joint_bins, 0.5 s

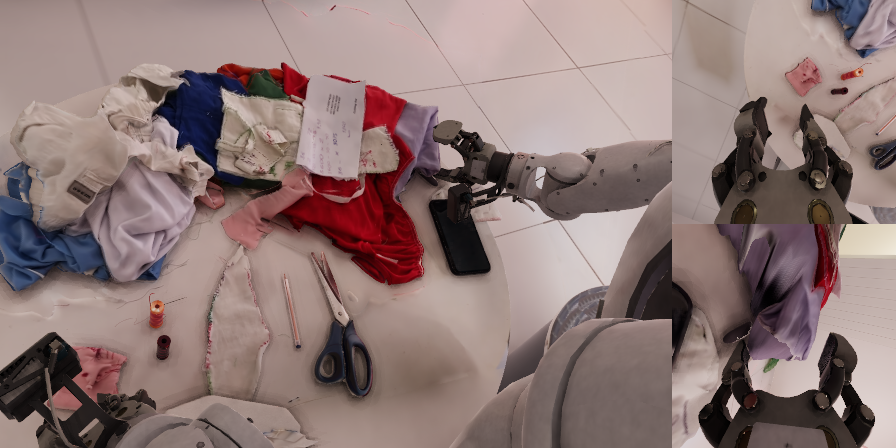R joints -39 -48 -14 -58 -106 31 0, 487 -233 56, 77 47 -43, 36 23 90, 100. L joints 149 -38 -108 -124 19 35 -14, 222 463 168, 52 24 -82, 42 -91 0, 41. Camera 62 462 822, 36 -46 -81, -44 -85 28

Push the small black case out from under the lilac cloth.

128 128 127 124 126 127 133 212 128 128 128 128 128 128 128 89
